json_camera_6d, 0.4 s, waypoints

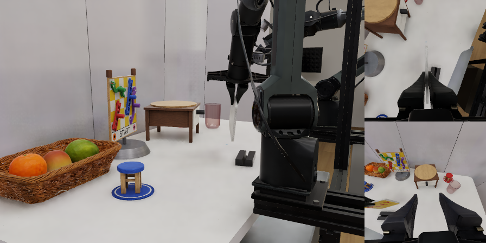R 231 -209 1151, -82 49 28, 22 -17 96, 51. L 148 -62 945, -2 79 61, 100 6 -5, 6. Camera 282, 0 -98 -18
{"right": {"position": [0.231, -0.209, 1.151], "rotation": [-0.521, -0.853, -0.034, 0.224, -0.175, 0.959], "gripper": 0.051}, "left": {"position": [0.148, -0.062, 0.945], "rotation": [0.077, -0.612, 0.787, 0.997, 0.061, -0.050], "gripper": 0.006}}

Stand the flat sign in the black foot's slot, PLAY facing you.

{"right": {"position": [0.231, -0.210, 1.151], "rotation": [-0.520, -0.854, -0.035, 0.224, -0.175, 0.959], "gripper": 0.050}, "left": {"position": [0.167, -0.035, 0.933], "rotation": [0.194, -0.501, 0.843, 0.980, 0.063, -0.188], "gripper": 0.000}}
